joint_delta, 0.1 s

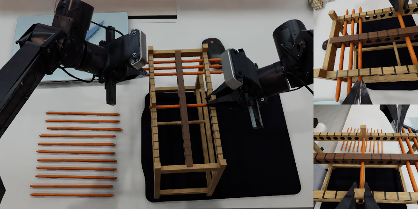R joints 2 108 95 -72 -59 -85, 360 -135 201, -2 86 -51, 100 1 -1, 12. L joints -21 120 111 -49 44 61, 439 8 191, 10 -78 -62, -99 1 -17, 5. Camera 0 2 830, 49 -3 -87, -6 -100 1

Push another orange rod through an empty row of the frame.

R501500500500500500488 L500501503497498501513
